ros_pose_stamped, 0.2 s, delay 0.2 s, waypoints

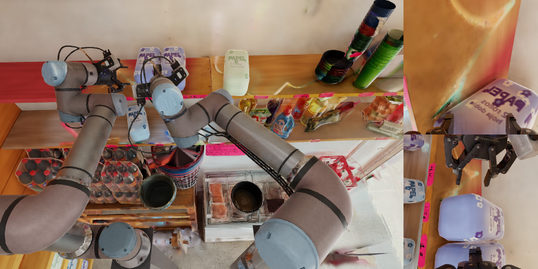R 494 157 519, 83 25 -50, 51 1 86, 0. L 597 309 454, 65 -45 -61, 69 2 72, 62. Camera -160 0 1096, 57 0 -82, -2 -100 -1
right_pose: {position: {x: 0.4936, y: 0.1572, z: 0.5192}, orientation: {x: 0.562, y: 0.659, z: 0.420, w: 0.270}}
right_gripper: {position: 0.0000}
left_pose: {position: {x: 0.5966, y: 0.3086, z: 0.4536}, orientation: {x: 0.690, y: 0.574, z: 0.120, w: 0.425}}
left_gripper: {position: 0.0621}

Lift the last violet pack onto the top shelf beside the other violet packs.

right_pose: {position: {x: 0.4858, y: 0.1740, z: 0.5007}, orientation: {x: 0.536, y: 0.679, z: 0.432, w: 0.254}}
left_pose: {position: {x: 0.5747, y: 0.3331, z: 0.4375}, orientation: {x: 0.681, y: 0.582, z: 0.129, w: 0.425}}
left_gripper: {position: 0.0617}
